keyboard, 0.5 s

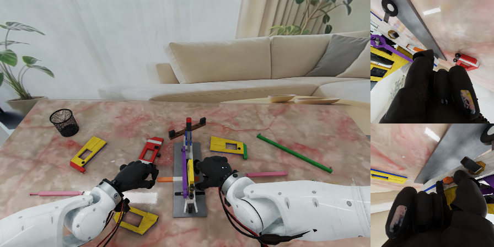R 52 614 324, -67 74 -3, 3 0 -100, 33, tips -4 -133 192, 7 -169 187, -26 -133 97, -14 -131 88, 7 -125 77. L -89 612 321, 79 62 3, -4 0 100, 0, tips -26 146 185, -27 137 175, -41 124 94, -31 126 85, -12 122 85. Camera 689, 1 73 68, 100 -1 0

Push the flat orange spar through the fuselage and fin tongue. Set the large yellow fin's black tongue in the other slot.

R> a2 l1 x1 L> d10 w1 thumb 1 -1 0 index 1 -1 -1
